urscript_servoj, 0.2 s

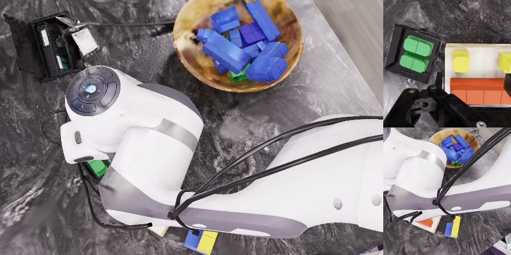R joints 26 4 12 -111 -4 116 -80, 468 343 181, 5 -2 -100, -88 -47 -3, 78. Camera 204 358 930, 33 -19 -92, -51 -86 0
servoj([0.4505, 0.0694, 0.2069, -1.9364, -0.0686, 2.0223, -1.4017])
rq_move(29)

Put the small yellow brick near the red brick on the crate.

servoj([0.4465, 0.0236, 0.2065, -1.9594, -0.0289, 1.9768, -1.4397])
rq_move(0)
